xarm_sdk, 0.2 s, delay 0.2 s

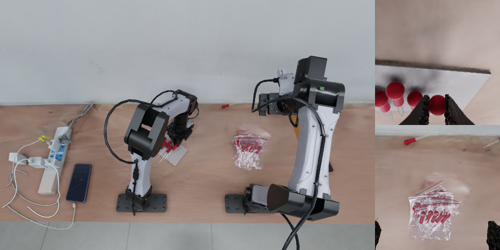R 274 -259 301, 46 2 -89, 1 -100 -2, 94. L 252 83 34, -33 14 -93, -47 -88 4, 16. Camera -105 28 859, 48 1 -88, 1 -100 -1
right.set_servo_cartesian([273.5, -258.6, 301.4, -179.0, -27.4, -0.2])
right.set_gripper_position(850)
left.set_servo_cartesian([252.3, 83.3, 34.5, 177.7, 21.1, -29.1])
left.set_gripper_position(149)

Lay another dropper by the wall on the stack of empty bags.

right.set_servo_cartesian([298.4, -290.5, 267.0, -179.4, -32.3, -9.4])
right.set_gripper_position(719)
left.set_servo_cartesian([251.2, 88.9, 28.5, 178.3, 22.3, -30.0])
left.set_gripper_position(285)
